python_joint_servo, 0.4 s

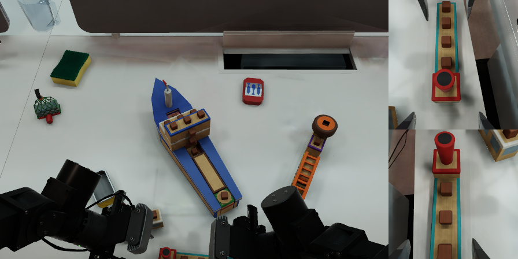R joints 38 78 30 -7 -31 -40, 175 -51 46, 3 70 -71, 100 -4 -1, 52. L joints -26 78 35 -25 41 61, 185 87 64, -7 -71 -70, -100 9 1, 51. Camera -3 -8 719, 57 2 -82, 3 -100 0
right.servo_j([0.662, 1.370, 0.523, -0.120, -0.537, -0.698])
right.gripper.move(0.052)
left.servo_j([-0.462, 1.360, 0.616, -0.429, 0.710, 1.072])
left.gripper.move(0.051)

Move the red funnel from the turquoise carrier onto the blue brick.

right.servo_j([0.737, 1.495, 0.521, 0.063, -0.469, -0.628])
right.gripper.move(0.051)
left.servo_j([-0.550, 1.455, 0.578, -0.222, 0.670, 0.964])
